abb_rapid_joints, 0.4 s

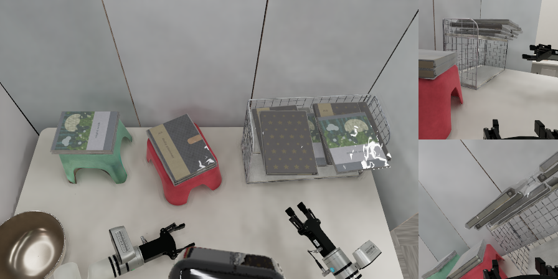R joints 0 110 -96 -19 -21 -87 65, 345 -247 150, 85 53 4, 45 -68 -58, 60. L joints -18 -120 57 11 90 82 -34, 301 69 60, 44 -87 -23, -89 -46 4, 60. Camera -2 3 1048, 54 -1 -84, -1 -100 0
T_ROB_R: MoveAbsJ [0.5,109.8,-95.9,-18.8,-21.5,-87.0,64.8], vmax, fine, tool0;
T_ROB_R: g_MoveTo 59.6;
T_ROB_L: MoveAbsJ [-17.9,-120.4,56.8,11.1,89.5,81.7,-34.3], vmax, fine, tool0;
T_ROB_L: g_MoveTo 59.6;

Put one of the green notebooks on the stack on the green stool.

T_ROB_R: MoveAbsJ [-1.2,109.1,-101.1,-20.0,-15.1,-86.4,66.1], vmax, fine, tool0;
